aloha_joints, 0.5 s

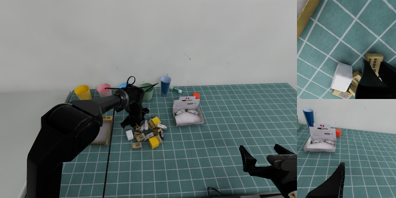R joints -5 1 0 -1 23 -7, 177 -318 177, 93 -10 -35, -5 -99 15, 100. L joints -30 125 -91 2 61 -69, 368 96 20, -1 1 -100, 61 -79 -1, 20. Camera 25 49 603, 66 -3 -75, -3 -100 1
[-0.515, 2.183, -1.595, 0.043, 1.060, -1.202, 0.20, -0.082, 0.011, 0.008, -0.018, 0.394, -0.122, 1.00]

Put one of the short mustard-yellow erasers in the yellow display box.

[-0.408, 2.055, -1.524, 0.050, 1.100, -0.856, 0.15, -0.082, 0.011, 0.008, -0.018, 0.394, -0.122, 1.00]
